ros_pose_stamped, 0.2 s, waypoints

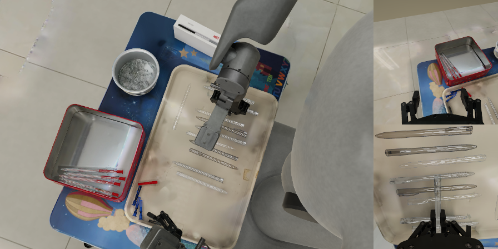R 206 -136 34, -1 2 -100, 100 -7 -1, 7. L 266 212 233, 82 -14 -55, -18 -98 -2, 70. Camera 182 208 1107, 9 -25 -96, -94 -35 0
right_pose: {position: {x: 0.2062, y: -0.1355, z: 0.0336}, orientation: {x: -0.731, y: -0.682, z: -0.002, w: 0.010}}
right_gripper: {position: 0.0070}
left_pose: {position: {x: 0.2658, y: 0.2119, z: 0.2335}, orientation: {x: 0.877, y: -0.084, z: 0.471, w: 0.036}}
left_gripper: {position: 0.0704}

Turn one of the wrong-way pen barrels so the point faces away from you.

right_pose: {position: {x: 0.2115, y: -0.1384, z: 0.0367}, orientation: {x: -0.558, y: -0.830, z: -0.002, w: 0.000}}
right_gripper: {position: 0.0000}
